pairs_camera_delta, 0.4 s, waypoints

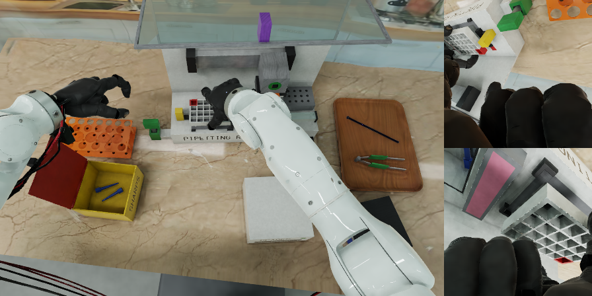R -10 -99 796, -26 43 87, 11 90 -42, 65, tips -48 -94 189, -30 -186 208, -24 -119 108, -11 -113 98, 0 -120 88. L -223 -99 673, 72 34 61, -7 -84 54, 39, tips -49 128 201, -38 170 197, -32 128 106, -16 126 95, -5 130 83. Camera 777, 1 -41 -91

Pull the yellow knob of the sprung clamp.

R: position x=-1 y=-1 z=+1 rotation rx=+0.0 ry=+0.0 rz=-0.2 grip=-42 index index_x=+0 index_y=+0 index_z=+0 ring ring_x=+0 ring_y=+0 ring_z=+0 little little_x=+0 little_y=+0 little_z=+0 | L: position x=+93 y=-8 z=+95 rotation rx=+8.2 ry=-4.8 rz=+4.8 grip=+2 thumb thumb_x=+0 thumb_y=+0 thumb_z=+0 index index_x=+0 index_y=+0 index_z=+0
